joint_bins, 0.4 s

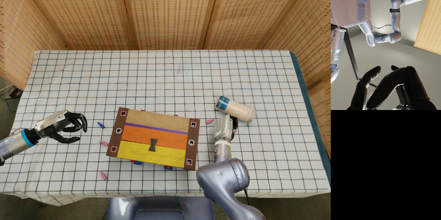R joints 87 -115 -38 -78 25 80 -54, 439 -309 38, 4 -43 -90, 98 17 -4, 21, tips -21 100 106, -40 120 134, -40 85 90, -52 87 72, -66 87 59. L joints -40 -76 10 -41 114 92 -115, 349 223 290, -43 -86 29, 89 -46 -5, 22, tips 15 97 108, 39 117 135, 33 85 81, 45 87 64, 61 89 53. Camera 204 -32 850, 37 1 -93, 1 -100 -1

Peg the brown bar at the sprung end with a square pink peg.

122 132 135 128 121 131 121 68 128 128 128 128 128 128 128 128 128 128 128 128 128 128 128 133 134 118 97 115 103 203 69 128 128 128 128 128 128 128 128 128 128 128 128 128 128 128
